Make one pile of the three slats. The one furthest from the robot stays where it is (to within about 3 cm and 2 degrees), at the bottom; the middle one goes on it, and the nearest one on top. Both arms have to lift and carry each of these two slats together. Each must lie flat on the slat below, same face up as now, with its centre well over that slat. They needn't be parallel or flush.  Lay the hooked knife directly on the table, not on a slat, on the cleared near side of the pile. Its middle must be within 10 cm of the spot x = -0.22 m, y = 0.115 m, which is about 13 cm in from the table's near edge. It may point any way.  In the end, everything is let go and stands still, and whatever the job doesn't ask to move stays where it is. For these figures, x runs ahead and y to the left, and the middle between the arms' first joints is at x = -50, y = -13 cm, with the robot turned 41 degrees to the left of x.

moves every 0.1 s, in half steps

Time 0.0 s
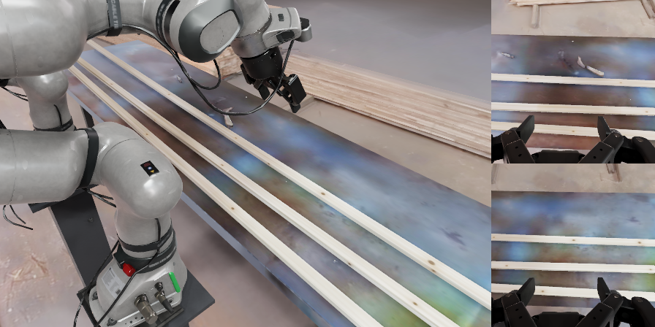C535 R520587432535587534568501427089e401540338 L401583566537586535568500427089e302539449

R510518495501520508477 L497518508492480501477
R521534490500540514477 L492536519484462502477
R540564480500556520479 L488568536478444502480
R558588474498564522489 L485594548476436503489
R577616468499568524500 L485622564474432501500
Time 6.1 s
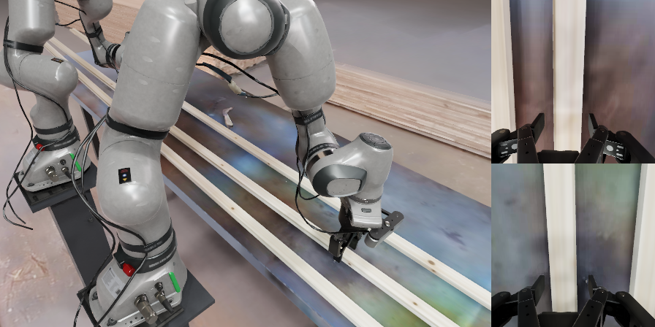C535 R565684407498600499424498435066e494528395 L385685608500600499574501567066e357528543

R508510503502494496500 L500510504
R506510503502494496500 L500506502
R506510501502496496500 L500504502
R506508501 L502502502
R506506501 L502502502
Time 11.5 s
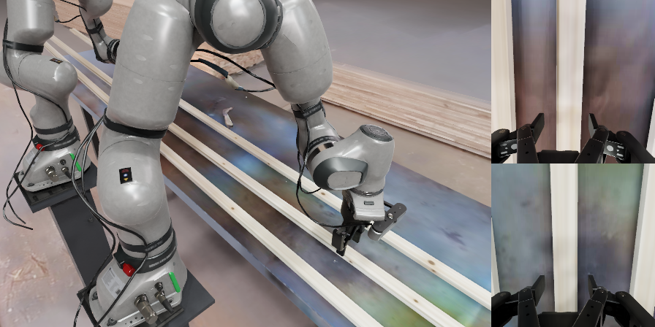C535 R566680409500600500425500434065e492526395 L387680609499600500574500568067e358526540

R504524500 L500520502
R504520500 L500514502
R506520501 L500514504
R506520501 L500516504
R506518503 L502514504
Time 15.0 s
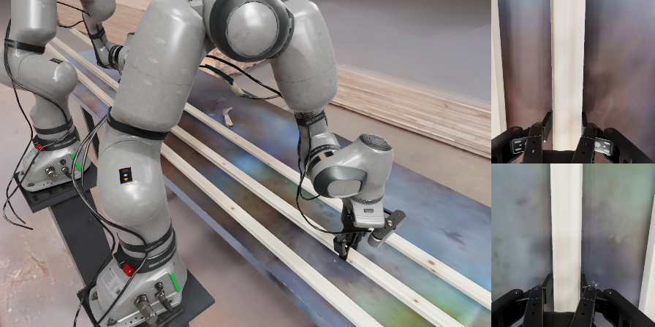C535 R567686409500600500426500433041e496529396 L387686610500600500574500567042e359529544

R498500498500500502460 L500500500500500500460
R498500500500500502461 L498502498498500500462
R498498500500500502461 L498502498498500500462
R498498500500500502461 L498502498498500500462
R498482500 L498484498
R498464500 L498466498
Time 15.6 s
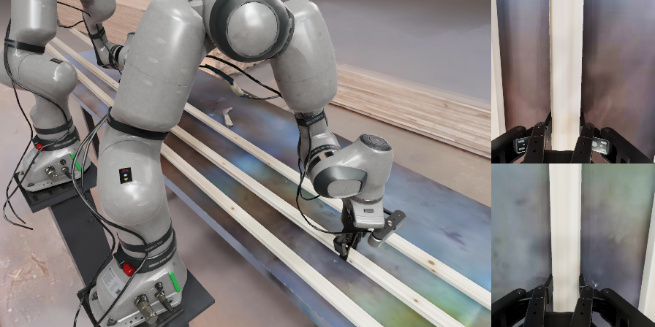C535 R567686409500600500426500433039e496529396 L387685610500600500574500567039e359528544

R498438500 L498440498
R498410500 L498412498
R502382502 L500386500
R504362502 L504370502
R520360514 L522372516
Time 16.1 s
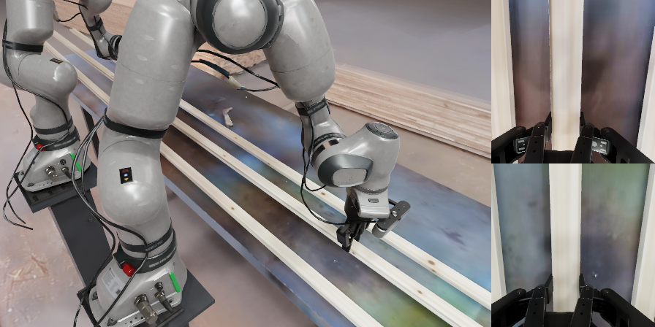C535 R568677411499600501426500433039e491526395 L388675612500600499574500567039e358524538

R535368526 L537384528
R548398539496502498490 L555416542
R559428546 L566446551
R557452542494502499490 L563472547
R561468544494502501490 L568488551498502504490
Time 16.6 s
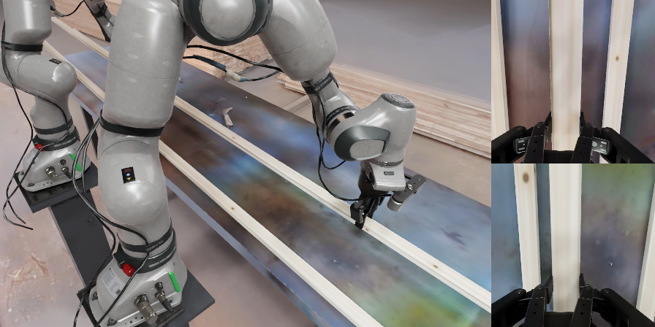C535 R577664419501600503425502433039e488524396 L398662621502600501575498567039e359523535

R565476547494502501490 L572498555
R561480546494502503490 L568500551
R564486551494502503490 L570504557
R562492554494502503490 L567508557
R556492550494502503490 L558508552
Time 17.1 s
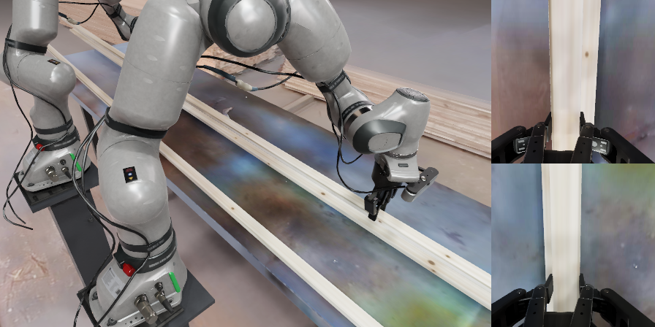C535 R588666427501600502425502434039e495529400 L410664630502600500575498566039e364529543

R542506540494502503490 L543520542
R527512529494502503490 L529528529
R516516518494500503490 L516530518
R510512515 L510526515
R507500511 L507514511
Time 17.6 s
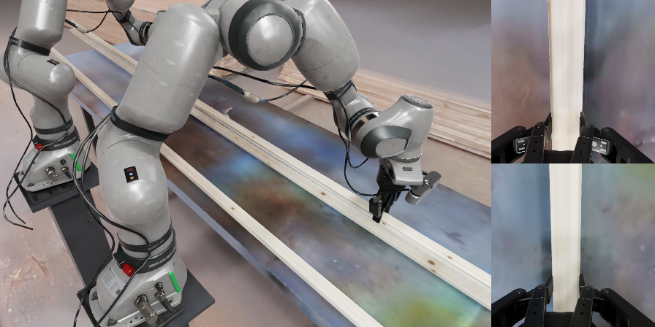C535 R593672430500600501425501434039e501536403 L415671634501600498575500566039e368536549

R505494512 L505506510
R505490510 L503502508
R503490508 L503504508
R503492508 L501506508
R503492508 L503508508
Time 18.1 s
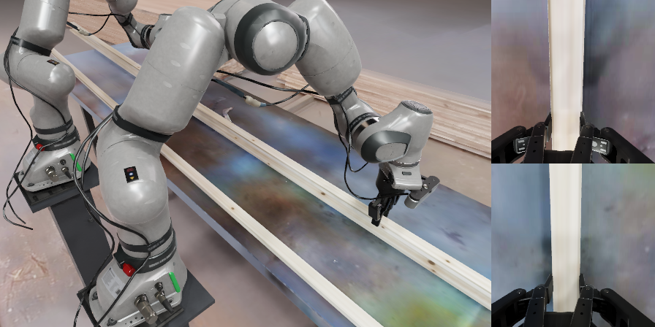C535 R593676430499600500425499434039e502538404 L415674634501600497575501566039e369538551

R505490510 L503506508
R505484510 L503500508
R507478509 L503496508
R507474509 L503490508
R507472509 L503488508
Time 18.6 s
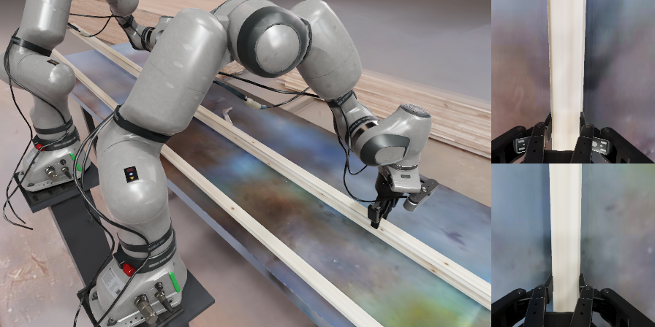C535 R593678430499600500425499434039e503539404 L415676634501600497575501566039e369539551

R505472510 L503488508
R505472510 L503488508
R505474508 L503490508
R503474506 L501490506
R502476504 L500492502
R500476504 L498492502
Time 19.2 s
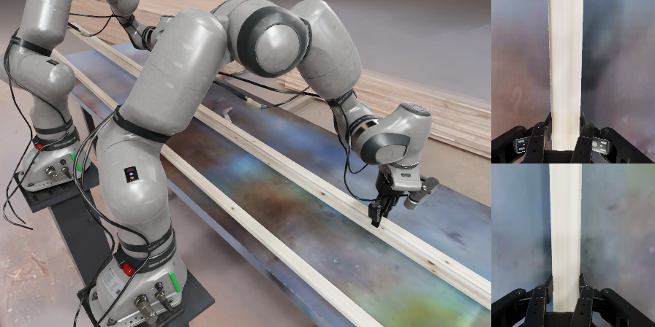C535 R593677431499600500425500434039e503539405 L416675635500600499575501566039e370539551

R500476504 L498494500
R500476504 L498494500
R500476504 L498494500
R500476504 L498494500
R500478502 L498494500
R498480498 L496494498
R496484496 L498494496
R493488495 L498494496
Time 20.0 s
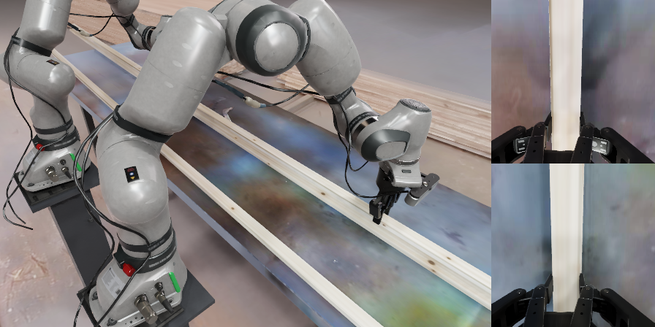C535 R594675433501600500425501434039e503538405 L416675636500600500575500566039e370539551

R493490493 L498494496
R493492493 L497494494
R493492493 L497494494
R491494493 L496494496
R491496493 L496494496
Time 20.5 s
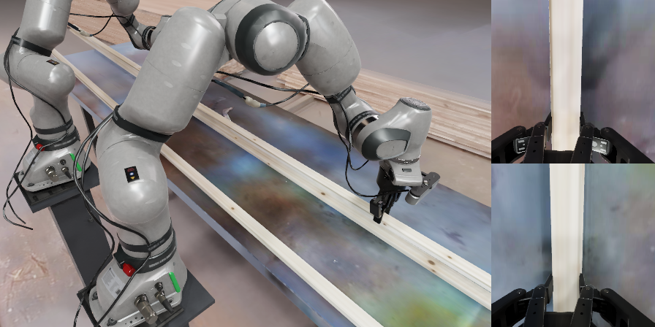C535 R594675433501600500425501434039e502538405 L416675636500600500575500566039e370539551

R491496493 L496494496
R491498493 L496494496
R491498493 L496494496
R491498493 L496494496
R491498493 L496494496
R491510491 L495508494
R489518489 L495518494
R489526489 L495524494
R491530491 L498528496
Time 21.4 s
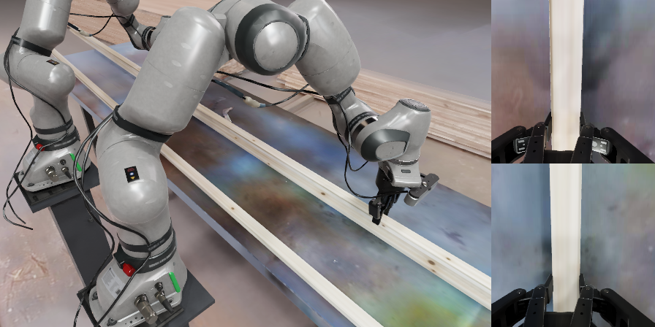C535 R593676432500600500425500434039e502538405 L415676635499600499575501566039e370539551

R495532494 L500532498
R498534498 L504534502
R502536500 L504534502
R502536500 L506534503
R504536502 L506532503
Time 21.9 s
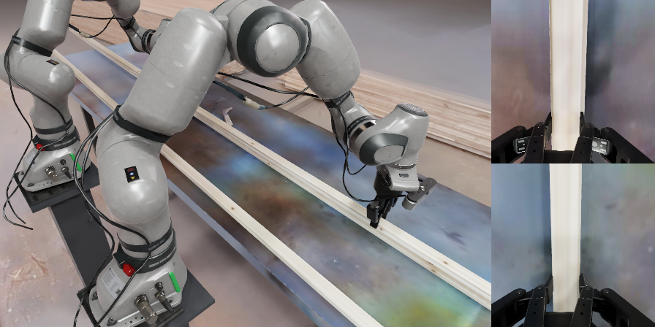C535 R592678431499600499425499434039e503539405 L414679634498600499575502566039e370540552

R504530502 L509526505
R504526502 L509520505
R504522504 L509516507
R504520504 L509514507
R504520504 L509514507
R504520504 L509514507
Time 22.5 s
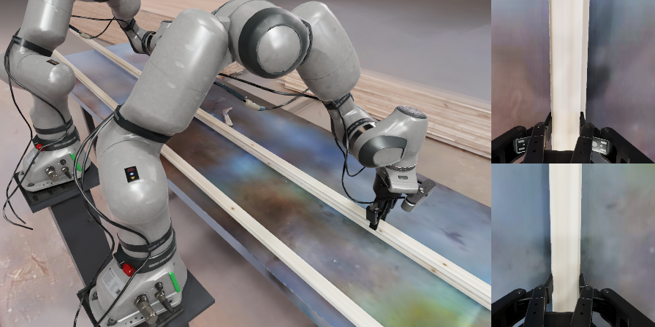C535 R592680431499600499425499434039e504540405 L414680634498600499575502566039e370541553

R504518504 L509514507
R504514502 L509512505
R504508502 L509508505
L507502505
L507500505
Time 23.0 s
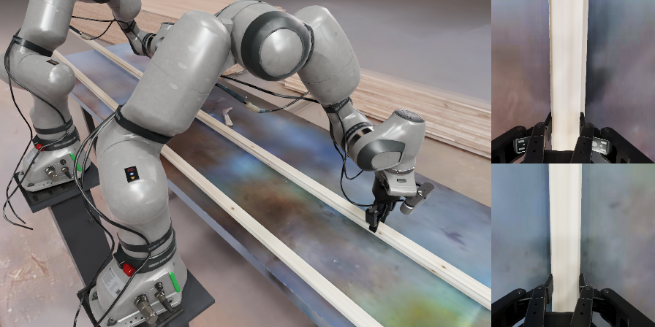C535 R593682431500600499425500434039e505541406 L415682635499600499575501566039e371542553

L506500503
L506500503
L506500503
L506500503
L504500504
L504500504
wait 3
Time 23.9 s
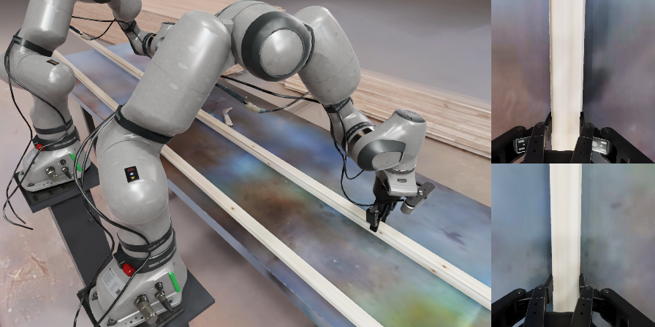C535 R593682431500600499425500434039e505541406 L415682635499600500575501566039e371542553

hold
hold
R498500500500502502535 L500502500498500498536
R498498500500502502535 L498500500498500498536
R498498498500500502535 L498500498498500498536
R494500497498500502528 L496502496498502500528
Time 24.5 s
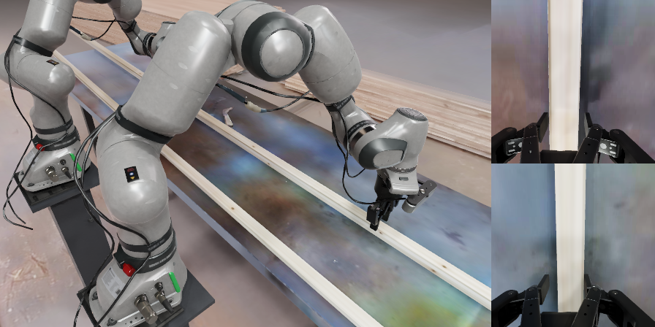C535 R594681432501600501424501434058e505541405 L416681636500600500575500567060e371542553

R489486491498500502520 L493484495498502500519
R485470490498500502511 L493466493498502500510
R480438484 L487430487
R474410479 L480400480
R434424445 L441410442494504503500
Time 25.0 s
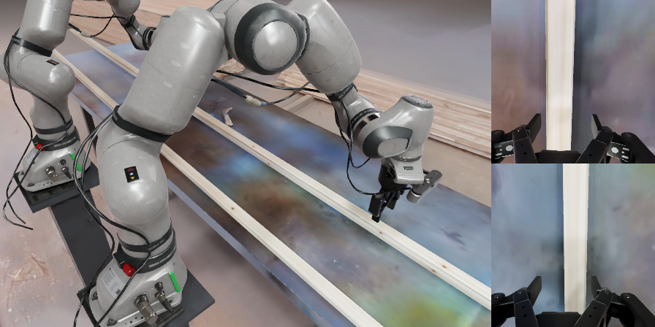C535 R595671433501600502424502435074e501537404 L417673638501600503574497567074e369538551

R396446411 L403432406492504505500
R358484380494500505500 L365468372492504505500
R339508365494500503500 L343494354492504503500
R334520363 L339506352496506500500
R335522365 L341508350498506500500
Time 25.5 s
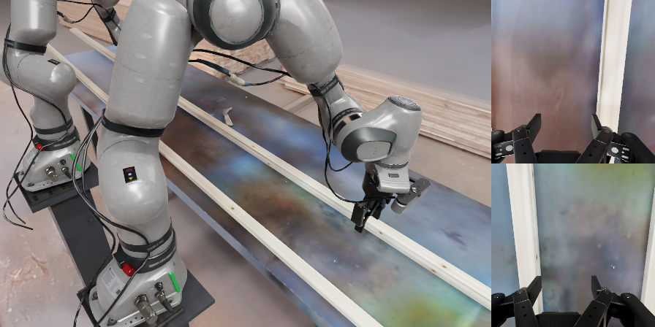C535 R576667415498600501424499435074e489525396 L398669622500600500574500567074e362526540

R335518371 L347506352
R337514373 L354502355
R351510385 L369498365
R364508396 L380496376
R386506416 L404494398
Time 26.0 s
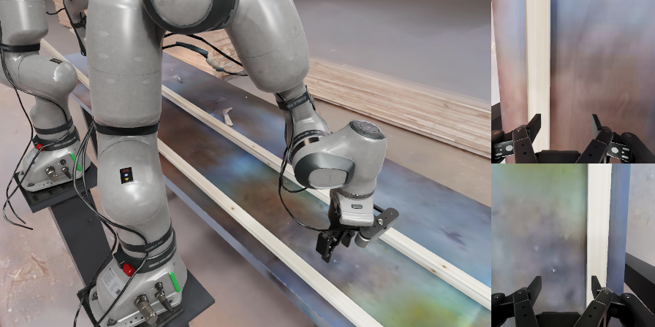C535 R552670394498600500423499436074e477517388 L375672602499600499574501567074e354518529

R406506432 L422492414500506498500
R437504456 L449490439500506498500
R459502474 L469490459500506500500
R476502484 L483490474502506500500
R483502488 L488492481502506500500
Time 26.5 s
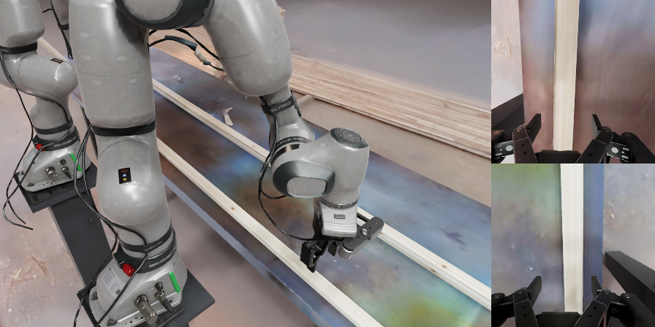C535 R544670389499600501423499436074e471515385 L368671595500600499574501567074e351516523

R485504488 L490494483500506500500
R485506488 L490496483500506500500
R485506488 L490496483500506500500
R487506487 L490496483500506500500
R487506487 L490496483500506500500
R487506487 L490496483500506500500
R487506487 L490494485
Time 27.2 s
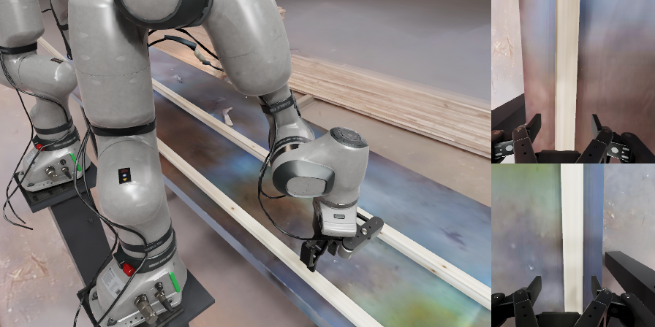C535 R544670389499600501423500436074e471515385 L367671593500600499575501566074e351516523

R487506487 L491494489
R487506489 L493494495
R489502493 L496496498
R494500499
hold
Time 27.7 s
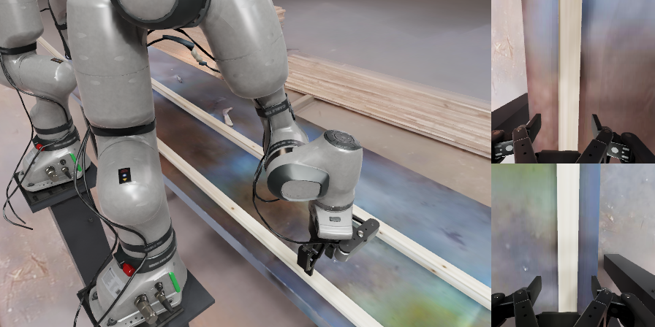C535 R542671387500600500425500434074e470514384 L367671592500600500575500566074e350515521

hold
hold
hold
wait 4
R500518502 L502518500
R500536502 L502538502
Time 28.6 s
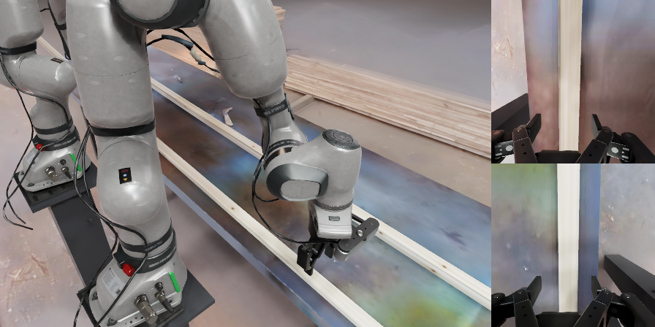C535 R542671387501600499425500434074e471515385 L367671592500600500576500565074e350515522

R500552500 L502554502
R500562500 L502564504
R502564502 L502564504
R504556502 L503554506
R508548501 L503546510
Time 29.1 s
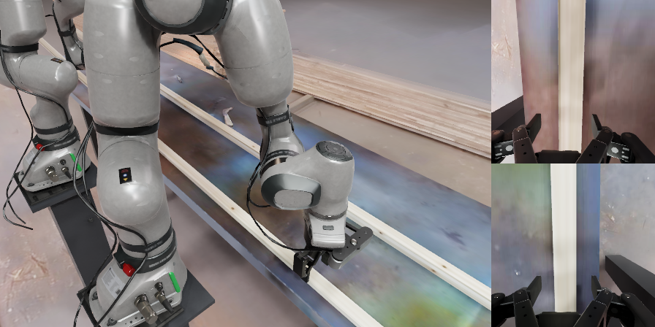C535 R541678387501600499424500435074e477517387 L366678591500600500576500565074e352518528

R510540501 L503538512
R514536499 L503536514
R514536499 L503536514
R512532497 L503530514
R512532497 L503530514
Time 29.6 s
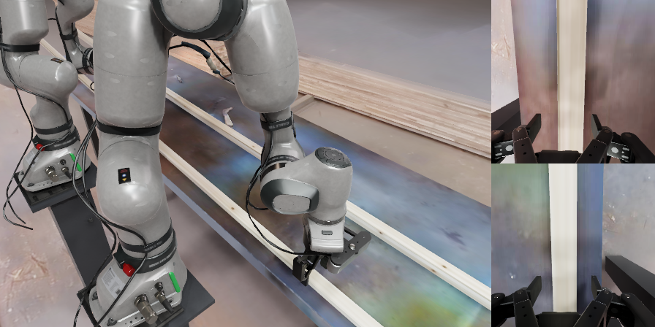C535 R541682388501600499424500435074e481519388 L366682591500600500576500565074e353520532

R512532499 L505532513
R512528499 L505528513
R512524499 L505524512
R510520499 L503520512
R510518499 L503516512
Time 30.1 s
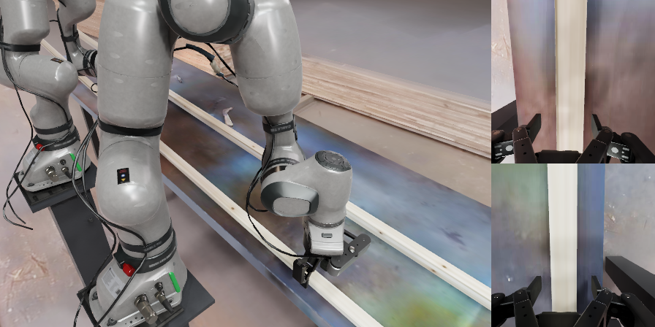C535 R541683387501600498424500435074e483520389 L366684591499600500576500565074e353521534

R510516499 L503516512
R510516499 L503514512
R510516499 L503516512
R510516499 L503516512
R510516499 L503516512
R510514499 L505516512
R506512499 L505516512
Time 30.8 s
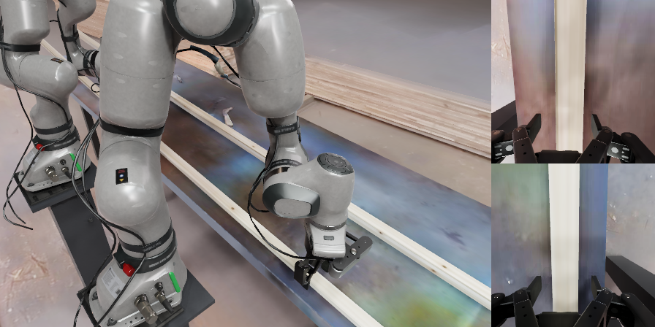C535 R542685387501600499424500435074e485521389 L366684592500600500576500565074e353521534

R504508500 L505514510
L503512508
L503510506
L503510506
L503510506
L503510506
L503510506
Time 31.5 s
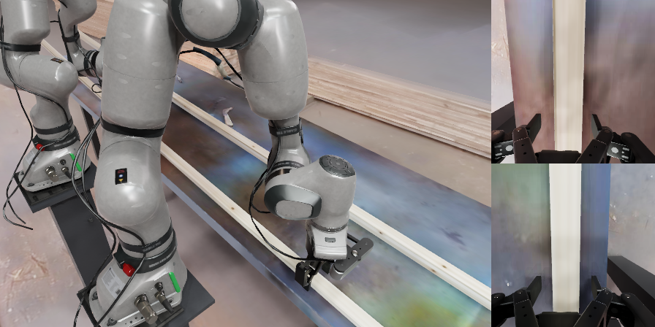C535 R542686387500600499424500435074e486522389 L366684592500600500576500565074e353521535

L503510506
L503508506
L502506504
L502504504
hold
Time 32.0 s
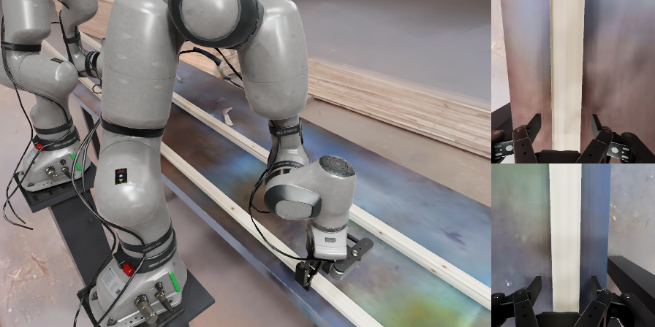C535 R542686387500600499424500435074e486522389 L367686593500600500576501565074e354522536

hold
hold
hold
R500498500500500500460 L500500500500500500460
R500498500500500500460 L500500500500500500460
R500500500500500500460 L500500500500500500460
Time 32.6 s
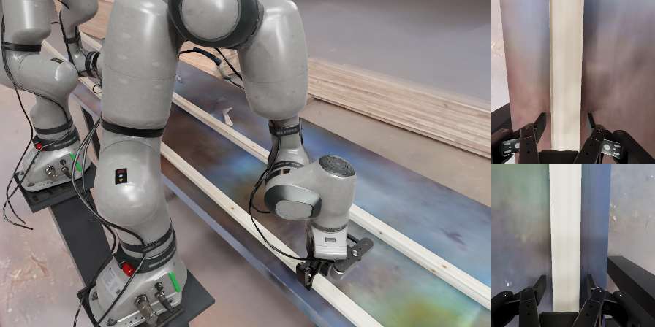C535 R542686387500600499424500435057e486522389 L367686593500600500576500565057e354522536

R500500500500500500460 L500500500500500500460
R500500500500500500460 L500500500500500500460
R500498500500500500460 L500500498500500500460
R498498500500502500461 L500500498500500500462
R498498500500502500461 L500500498500500500462
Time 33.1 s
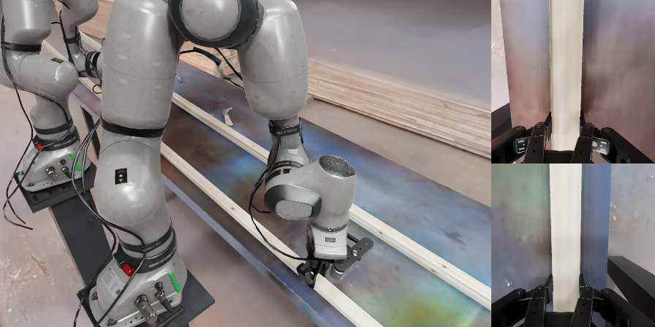C535 R543686387500600499424500435039e486521389 L367686593500600500576500565039e354522536

R498480500500502500461 L500482498500500500462
R498462500 L500464498
R498434500 L500434498
R498406500 L500406498
R500380502 L502380500
R498364504 L500362502
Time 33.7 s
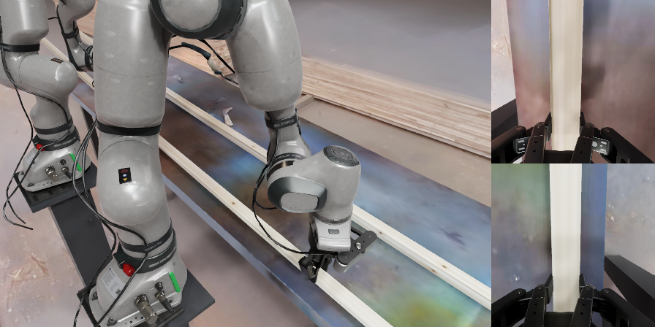C535 R543678388499600499424498435039e479518388 L368679593500600498576501565039e353519530

R512362515 L511360511
R523364524 L520364518
R541394540502500498490 L538394532
R558420552 L551422545
R560446554 L555450544
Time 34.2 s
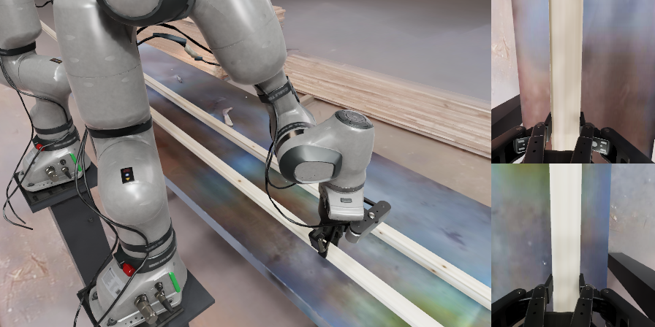C535 R549662393501600501424501435039e466513384 L374661599501600501576498565039e350514518

R569466559 L562472550
R573480565 L564484555
R574488567 L564490555496498504490
R576492570 L567494559494498505490
R578492572 L569494561494498505490
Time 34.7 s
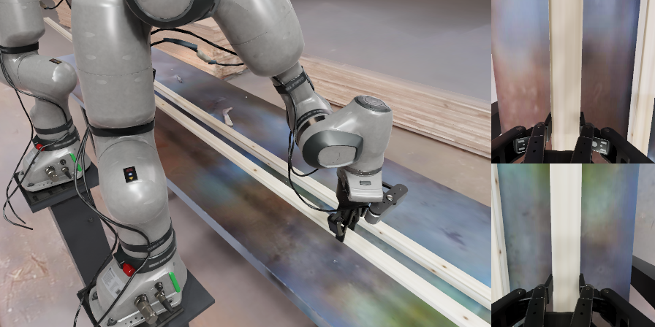C535 R561659403502600501424502435039e473515388 L385659609502600501576498565039e354516524

R574490568 L565492557494498505490
R576490570 L567490559497498506490
R578488572 L569490559497498506490
R574488568 L565490557497498506490
R576488570496500504490 L567490559497498506490
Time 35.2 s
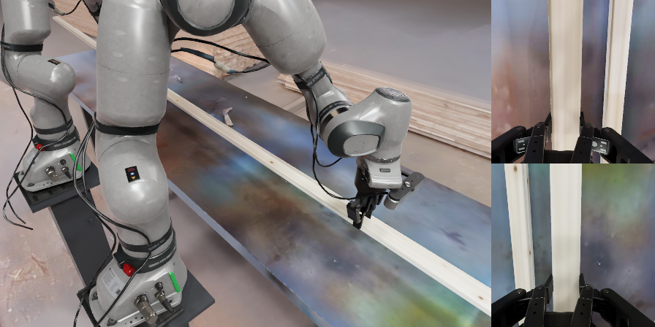C535 R574660414502600501424502435039e482520394 L398660619503600501576497565039e359521533

R576488572497500506490 L567490561497498506490
R572488569497500506490 L563488558497498508490
R572492571497500506490 L563494562497498508490
R570498571 L563498562499498508490
R561500566 L556502556499498508490
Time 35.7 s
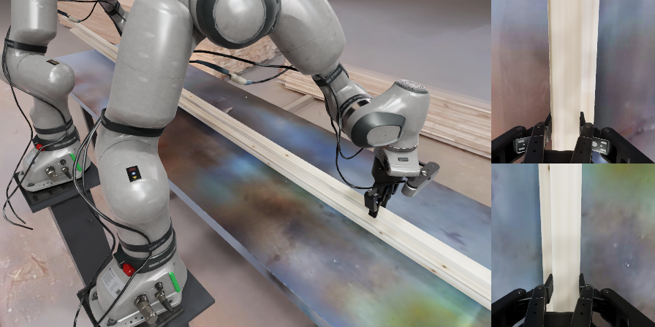C535 R587661425502600501425502434039e491527400 L410660630503600500576498565039e364528540

R548512553 L541518544499498508490
R532522539 L528526531499498508490
R519524528 L516530522499498508490
R513520523 L510526517499498508490
R508506519 L505514513501498508490
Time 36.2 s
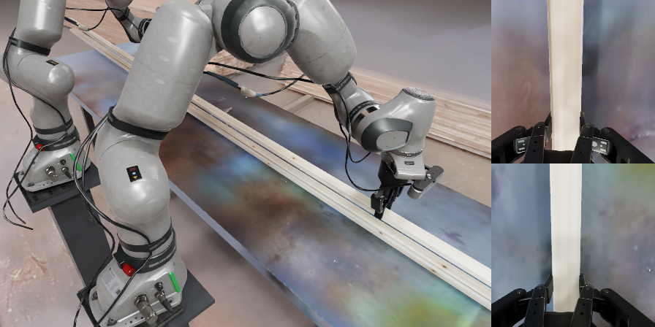C535 R593668430501600500425501434039e498533404 L416667634503600499576499565039e368534547

R504500518 L501508512501498508490
R502496516 L499502510503498508490
R501496514 L497502508503498508490
R501498514 L497504506503498506490
R501500514 L497506506503498506490
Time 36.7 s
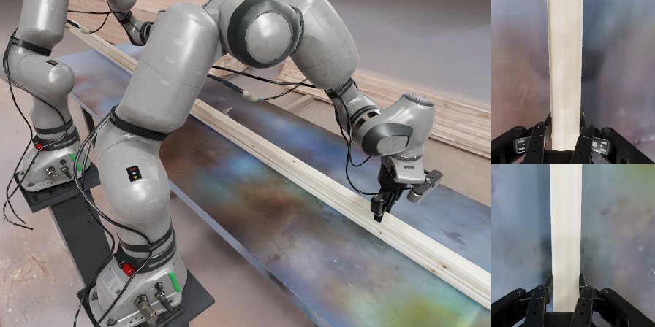C535 R593671430499600500425499434039e500536405 L416671634502600498576500565039e369536549

R501500514 L497506508503498506490
R501494514 L497502508505498506490
R501490514 L497496508505498506490
R501484514 L497490508505498506490
R502480516 L499488508505498506490
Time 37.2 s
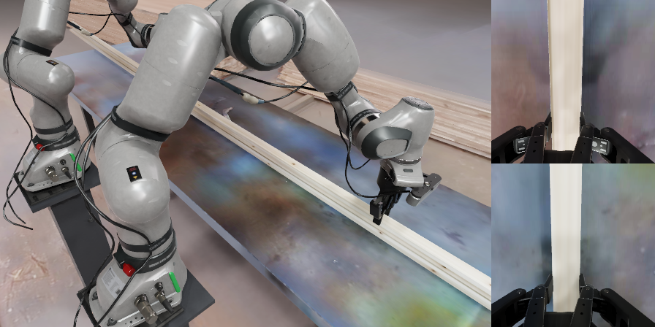C535 R593673430499600500425499434039e501537405 L416673634502600497576500565039e370537550

R502480516 L499486508505498506490
R501480514 L497486508505498506490
R501480514 L497486508505498506490
R501480514 L497488508505498506490
R501480514 L497488508505498506490
R501480514 L497488508505498506490
R501482512 L497488506505498506490
R499484510 L496488504505498506490
R496486504 L494490503503498506490
R494488501 L494492501503498506490
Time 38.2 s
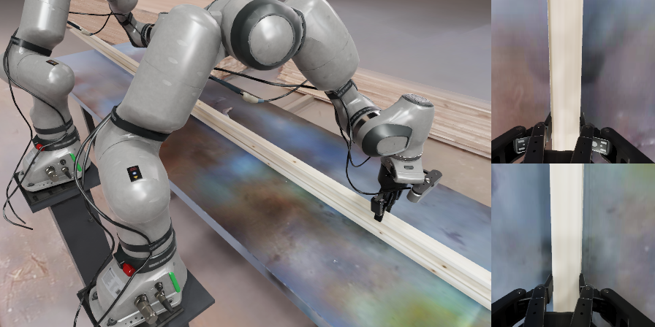C535 R594672432500600500425500434039e501537406 L416672635502600499575499566039e370537550

R492490499 L494492499501498506490
R492490499 L496492498501498506490
R492492499 L496492498501500506490
R492492497 L496492498501500506490
R492492497 L496492498501500506490
R492492497 L496492496501500506490
R492492497 L496492496501500506490
R492494497 L496492496
R494494497 L496492496
